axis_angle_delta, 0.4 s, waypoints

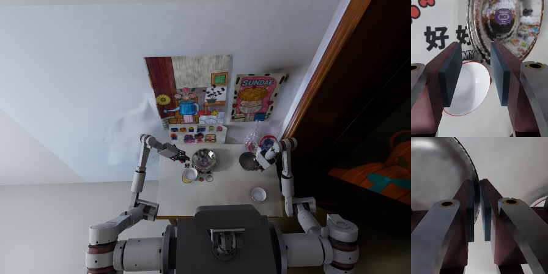R 458 -247 115, 14 9 -99, -79 -58 -17, 5. L 538 159 90, 3 -60 -80, 1 -80 60, 25. Camera -84 49 1287, 55 -1 -84, -3 -100 -1

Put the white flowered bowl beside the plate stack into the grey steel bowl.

right position: 0.2 -0.1 -0.1; rotation: 0.88 -0.46 0.06 1.0; gripper: 0.0
left position: -4.9 2.4 -0.6; rotation: 0.80 -0.09 -0.59 30.4; gripper: 2.7
